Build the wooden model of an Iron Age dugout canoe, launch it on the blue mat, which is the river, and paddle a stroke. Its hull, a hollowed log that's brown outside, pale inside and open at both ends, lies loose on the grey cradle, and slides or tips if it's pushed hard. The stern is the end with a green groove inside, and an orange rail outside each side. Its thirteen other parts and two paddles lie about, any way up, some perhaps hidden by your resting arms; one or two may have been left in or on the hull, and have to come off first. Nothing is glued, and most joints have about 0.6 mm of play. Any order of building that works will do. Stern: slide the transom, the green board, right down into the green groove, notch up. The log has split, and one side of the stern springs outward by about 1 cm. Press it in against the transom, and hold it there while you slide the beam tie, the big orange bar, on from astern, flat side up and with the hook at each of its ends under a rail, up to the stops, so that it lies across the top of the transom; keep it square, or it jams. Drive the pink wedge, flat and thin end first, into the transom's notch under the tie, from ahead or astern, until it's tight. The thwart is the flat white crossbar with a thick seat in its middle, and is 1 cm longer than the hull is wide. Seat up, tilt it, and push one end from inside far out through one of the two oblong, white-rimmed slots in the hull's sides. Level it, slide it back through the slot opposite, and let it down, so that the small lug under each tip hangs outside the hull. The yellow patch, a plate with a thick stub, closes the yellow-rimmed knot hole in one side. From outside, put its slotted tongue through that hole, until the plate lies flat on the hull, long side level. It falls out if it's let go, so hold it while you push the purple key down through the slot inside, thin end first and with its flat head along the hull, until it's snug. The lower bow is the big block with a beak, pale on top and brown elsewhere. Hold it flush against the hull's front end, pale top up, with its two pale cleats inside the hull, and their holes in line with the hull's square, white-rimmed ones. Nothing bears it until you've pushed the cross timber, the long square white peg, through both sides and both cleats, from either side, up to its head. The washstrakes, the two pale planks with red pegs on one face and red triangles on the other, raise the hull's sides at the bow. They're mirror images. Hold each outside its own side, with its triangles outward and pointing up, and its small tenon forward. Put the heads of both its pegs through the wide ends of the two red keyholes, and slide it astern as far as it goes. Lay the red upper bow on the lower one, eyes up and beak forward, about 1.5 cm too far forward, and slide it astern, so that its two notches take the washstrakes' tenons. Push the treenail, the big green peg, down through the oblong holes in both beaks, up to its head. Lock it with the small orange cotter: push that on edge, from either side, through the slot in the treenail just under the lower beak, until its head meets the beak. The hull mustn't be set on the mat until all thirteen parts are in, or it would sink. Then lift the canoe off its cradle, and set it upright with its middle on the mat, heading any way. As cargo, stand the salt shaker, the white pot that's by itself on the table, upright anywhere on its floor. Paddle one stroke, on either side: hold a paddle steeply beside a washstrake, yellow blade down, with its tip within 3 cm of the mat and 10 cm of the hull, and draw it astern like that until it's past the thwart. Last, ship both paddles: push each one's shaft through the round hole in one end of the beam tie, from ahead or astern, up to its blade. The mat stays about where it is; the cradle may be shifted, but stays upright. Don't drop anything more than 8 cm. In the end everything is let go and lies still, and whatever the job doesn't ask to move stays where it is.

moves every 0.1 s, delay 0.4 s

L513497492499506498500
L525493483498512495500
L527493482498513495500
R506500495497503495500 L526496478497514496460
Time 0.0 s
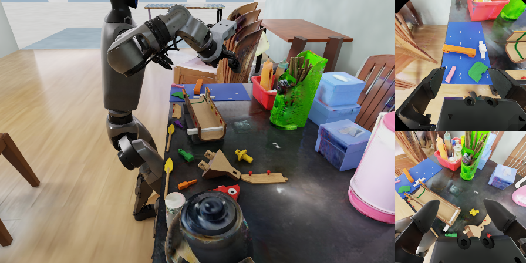C532 R524555426554562557571503429082e461534387 L470594551580560501504497400082e411580518

R511500490494505491500 L528498475496515496460
R513500489493506490500 L526498477496513497460
R516504492491505489460 L526499474495514497477
R520508494490505488460 L526500471495515498489
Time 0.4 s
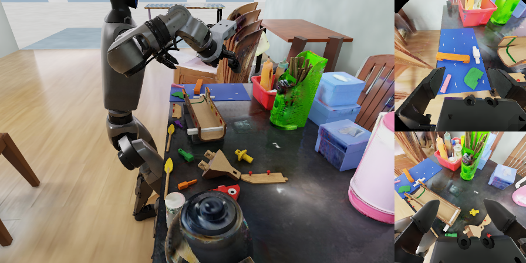C532 R524555426555561557570503429082e461534387 L477593547582556492493495400075e414581520

R519509496490504489467 L525500472496514497500
R519513501491503488486 L524500470496515498500
R519517506491502487495 L524500467496515498500
R517518508491501488500 L523500468496515498500
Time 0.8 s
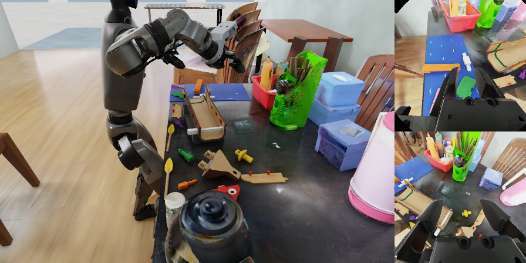C532 R528555423565559548566489425060e461535386 L486592539582552476477491403028e420581521

R511523515494500488500 L521501466496515499500
R506528520496499487500 L521500464497516499500
R503529523498498487500 L520500465497515499500
R492530521502500491500 L518500465498515499500
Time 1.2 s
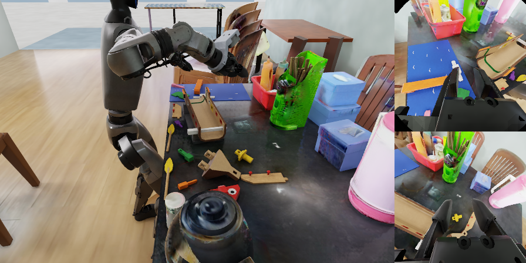C532 R535560423574554540560473425037e462536387 L494592529578548460461487409027e426582522

R483531519506502494500 L518500464499516499500e519496502
R477531518509503496500 L517500463499516499500e520495502
R473528511510505500500 L516500460500516500500
R468527504511507503500 L516500458500517500500
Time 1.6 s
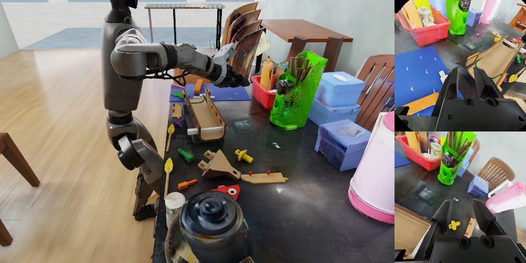C532 R537570428582545537555462426037e464538387 L501592517571545445446484417027e433582522

R470523501510507505500 L514499462501515500500
R470519499509508506500 L512501463503515500500
R470518496508509507500 L510501461504516500500
R474514496507508506500 L509500465504515499500
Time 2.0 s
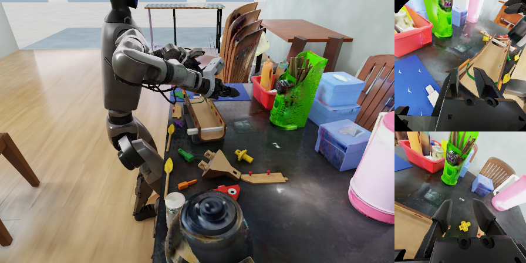C532 R530580432585538535548467419037e464541387 L507593505559544433432483429027e439580522

R474514494506509508500 L507501464505516500500
R471514491506510509500e485495500 L507502462507517500500
R475512493505509508500e488493500 L506501468507514499500
R473511493504509509500 L505504468509514499500
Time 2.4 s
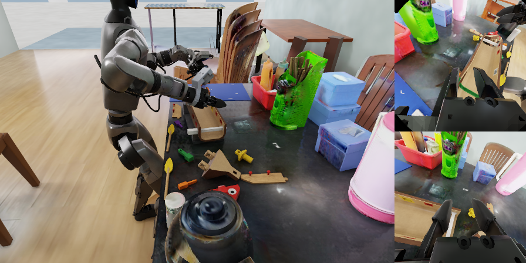C532 R521587429587541529539480410037e457545386 L511593492546546424421484441027e447579519

R470513490504511511500 L505505466510515499500
R474511492504508510500 L505503473509513499500
R474512496504506510500 L504505478510511499500
R473513498503505511500 L504505482511510499500
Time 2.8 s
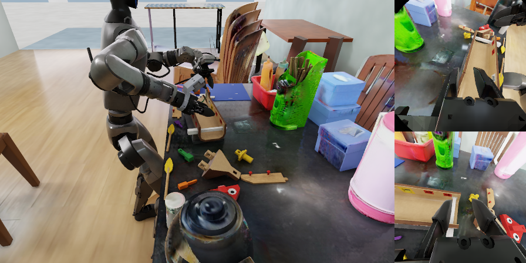C532 R513592425586548520529487405037e451544386 L512595481533551421412486455027e455576516

R470515498503506513500 L505504480511510498500
R479509501503504509500 L503502487508507498500
R482509506503500508500 L504502491507505498500
R483510509503498507500e506497499 L505500493507504497500
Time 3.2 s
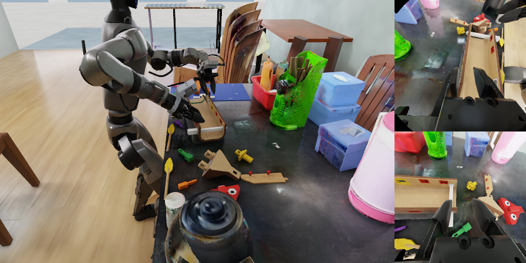C532 R505596421582556512519492402037e446542386 L513597472521560423406490466027e460574513

R483511511503497508500e507497499 L507500494507504497500e510489498
R485510509503497507500 L506499495506503497500e509490498
R487508507503498506500 L505498494504503498500
R487507507502498505500 L504498495504502498500
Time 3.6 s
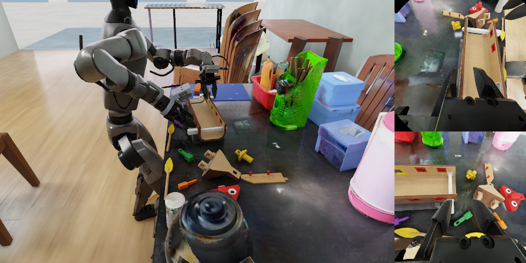C532 R499599420577563509516495401037e444541387 L514600468515566427404492473027e464571510

R487507508502498505500 L505497494504503498500
R488506508502498505500e506499499 L505496494504503497500
R488506507502498505500e507498499 L506496496504502497500
R490504506502498504500 L505496497503501497500
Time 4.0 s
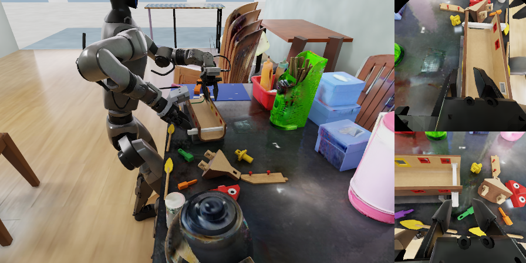C532 R496602421573567512519498402037e446540386 L515601467514571431403494475027e466569509

R492503504502500503500 L505495497502501497500
R494501504 L504494498
R495501504 L504494498
R495501504 L504493498
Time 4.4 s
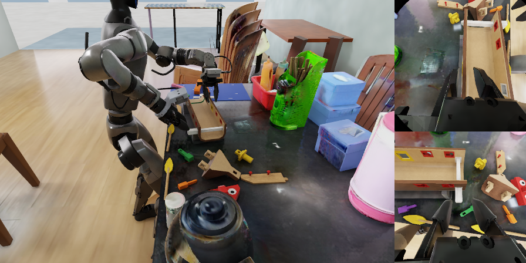C532 R493604423570570515521500402037e447540386 L515602466512573433403495477027e467568508

R495501504 L504494498
R494501504 L504494498
R494501504 L505494498
R494501504 L505494498
R494501504 L504494498
R494501504 L504493498
R495500504 L504493498
R497500502 L504493498
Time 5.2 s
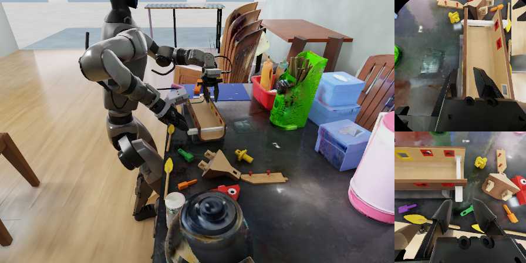C532 R493604423570570515520500402037e448540386 L515602466512574434403495477027e467568508

R498500501 L504494498
L504494498
L504494498
L504494498
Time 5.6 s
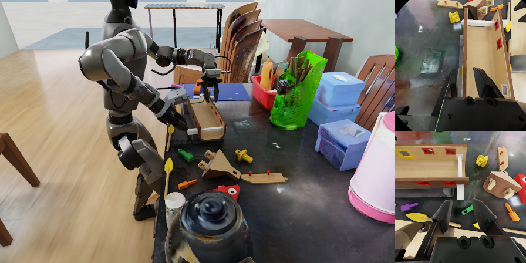C532 R492604424569571515521501402037e447540386 L515602466512574434403496477027e467568508

L504494498
L504494498
L504494498
L504495499
L502496499
L501498499
hold
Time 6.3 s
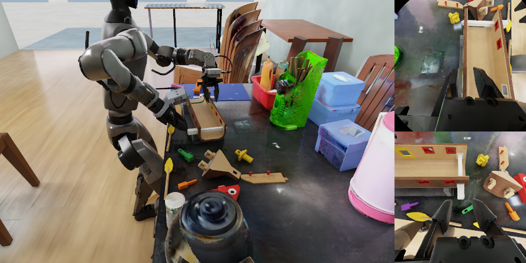C532 R492604424569571515521501402037e447540386 L515602466513574434403496477027e467568508

hold
hold
R505505501 L501501496
R510511502 L502504493
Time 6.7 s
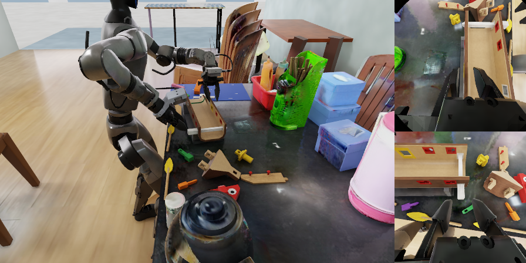C532 R492604424569571516521501402037e448541386 L516601466513574434403498478027e467567507

R512517501 L502506491
R509520499499502504500 L503506491
R504515498499502504500 L502504494
R501510497499502503500 L502506494
R500507497499502502500 L502508494
R503505499 L502509493
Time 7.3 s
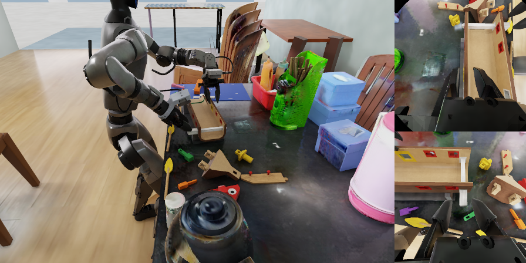C532 R496606426570569518523502403037e449545386 L516602463513574434403498478027e468567506

R503505499 L502508495
R501504498 L501505497
R501504498 L501505496
R502504499e506501500 L501505495
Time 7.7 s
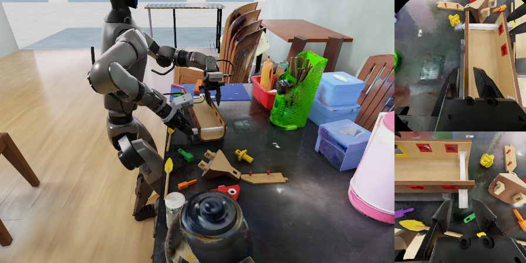C532 R497609426569571517522502402037e450548386 L517604460514574434403498477027e469567503

R502503499e506501500 L500504496
R501502499 L500504498
R500501498 L501503498
L500503499
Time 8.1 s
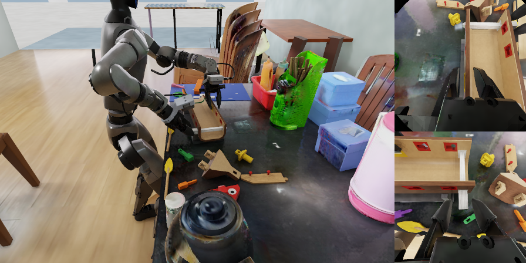C532 R498610426569571516522501402037e451549386 L517606459514574434403498477027e469567501

hold
hold
hold
R501501499500501500464 L500500500501500500474
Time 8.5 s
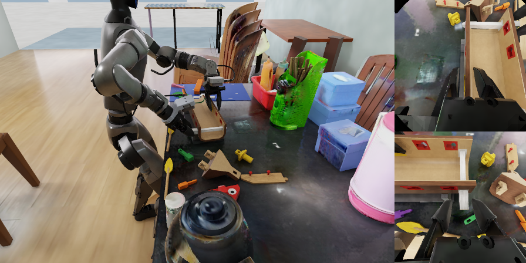C532 R498611426568571516521501402037e452549386 L517608458514574434403498477027e469566500

R502500500500500500464 L500500500501500500474
R502500500500500500477 L500500500501500500487
R501500500500500500486 L500500500501500500493
R501500500500500500486 L501500500500500500493
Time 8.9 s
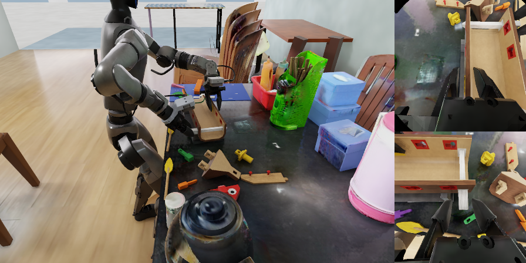C532 R498611425568572516521502402031e452549386 L517608458514574434403498477020e469566500

R501499500500500500486 L501500500500500500493
hold
hold
hold
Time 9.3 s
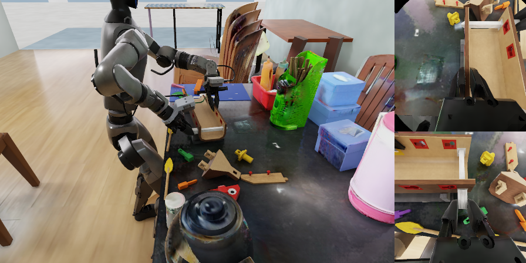C532 R498611425568572515521501402016e452549386 L517608458513574434402498478008e469566500

hold
R498501500
R495502499
R492502498500500501490
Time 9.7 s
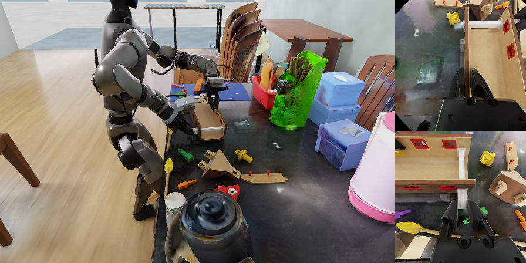C532 R498611425568572516521502402016e452549386 L517608458513574434402498478008e469566500

R491503498
R490503498
R489503498
R491502499
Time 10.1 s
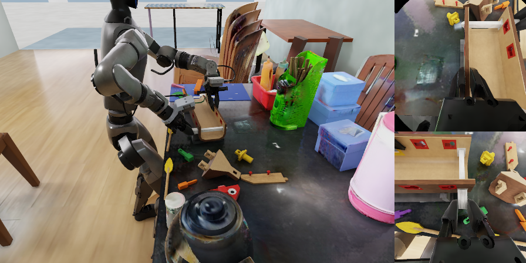C532 R497611425568572516521502402016e452549386 L517608458513574434402498479008e470566500

R490502498
R489503498
R491503499
R491503499
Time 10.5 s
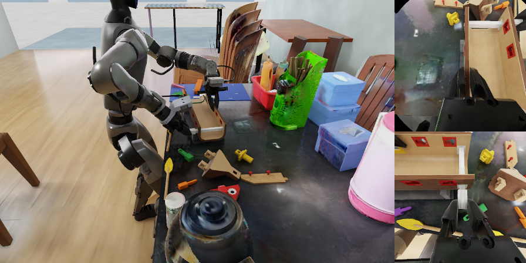C532 R495611425568571516521502402016e451548386 L517608457513574434402498479008e470566500

R489503498
R491502498
R491502498e500497500
R490502498e500497500
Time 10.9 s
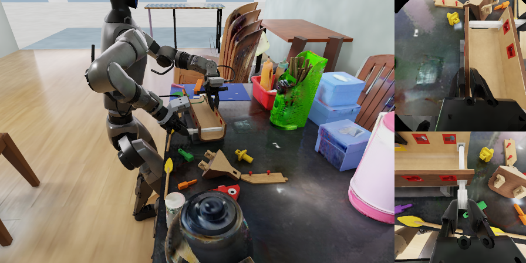C532 R494611424568571516520502402016e449547386 L517608457513574434402498478008e470566499

R488501498
R488501498
R488501498
R489502499
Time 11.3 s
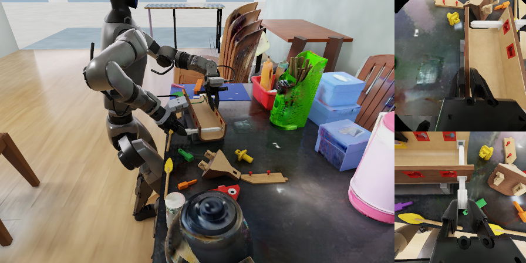C532 R492611424568572516520502402016e448547386 L517608457513574434402498478008e470566499

R490502499
R490502499
R489502498
R490502498
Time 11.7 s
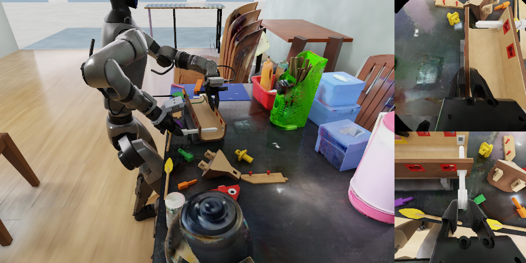C532 R489611423568572515520502402016e447545386 L517608457513574434402498478008e470566499

R489501498
R488501499
R489502499
R490502499
